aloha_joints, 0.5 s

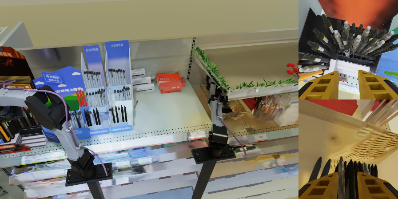R joints -22 178 158 -78 52 65, 428 -622 67, -36 -70 -61, -90 8 44, 21. L joints 62 98 88 -56 25 42, 252 630 331, 55 14 -83, 24 -97 0, 22. Camera -507 117 1004, 74 -13 -66, -18 -98 0
[1.078, 1.707, 1.540, -0.970, 0.433, 0.732, 0.23, -0.381, 3.100, 2.766, -1.355, 0.909, 1.136, 0.23]

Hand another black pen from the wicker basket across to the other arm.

[1.078, 1.707, 1.540, -0.970, 0.433, 0.732, 0.23, -0.367, 3.117, 2.763, -1.388, 0.943, 1.152, 0.24]
